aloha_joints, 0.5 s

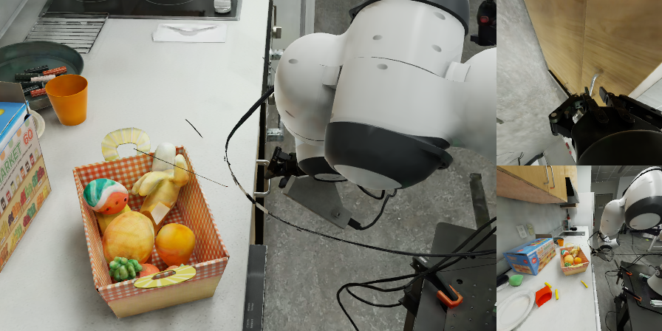R joints 35 53 -53 -133 158 141 -63, 508 -275 100, 67 -29 -69, 74 25 62, 32. Camera 216 692 959, 27 -73 -63, -94 -34 0
[0.605, 0.932, -0.929, -2.325, 2.756, 2.457, -1.095, 0.36]

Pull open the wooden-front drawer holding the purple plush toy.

[0.563, 0.979, -0.891, -2.262, 2.758, 2.467, -1.053, 0.36]
